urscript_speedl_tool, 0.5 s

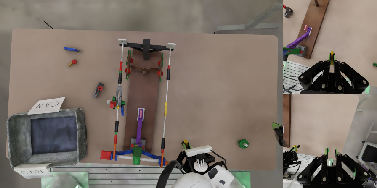R 428 611 -87, -4 99 16, 96 -1 27, 31. L 162 748 -189, -10 88 46, 99 2 17, 10. Camera 852, -2 100 2, 100 2 0

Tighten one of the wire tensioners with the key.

speedl(in_tool([0.000, 0.000, 0.000, 0.00, 0.00, 0.00]), a=5) # right
rq_move(164) # right
speedl(in_tool([-0.028, 0.006, 0.047, -0.06, 0.06, 0.00]), a=5) # left
rq_move(255) # left
